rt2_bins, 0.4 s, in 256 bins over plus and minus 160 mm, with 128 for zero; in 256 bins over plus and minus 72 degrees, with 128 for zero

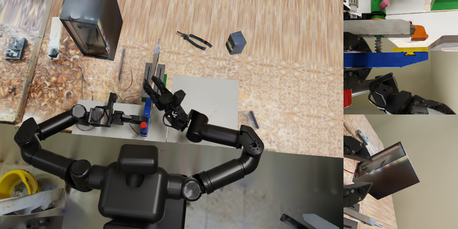R 471 22 274, 74 67 -6, 59 -69 -42, 43. L 304 25 142, 3 -100 -1, 0 -1 100, 26. Camera -20 -146 1445, 28 3 -96, 13 -99 0

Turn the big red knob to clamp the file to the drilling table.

0 113 128 137 136 115 139 147 128 128 127 128 128 129 255
